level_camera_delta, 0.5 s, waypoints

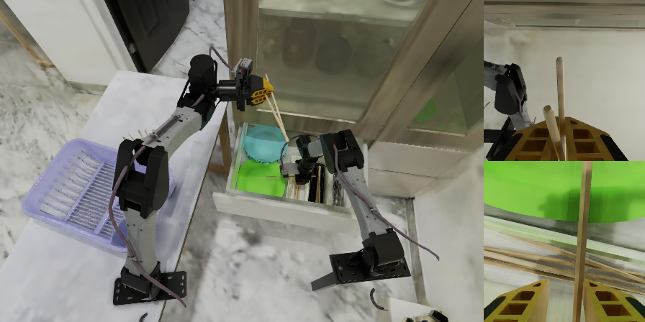R 226 1180 541, -15 99 -4, -4 4 100, 26. L 58 579 525, 100 1 0, 1 -100 3, 3. Camera 860, -2 88 47, 100 2 0

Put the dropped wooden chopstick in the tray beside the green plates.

R496495514502502502499 L500500500500500500497
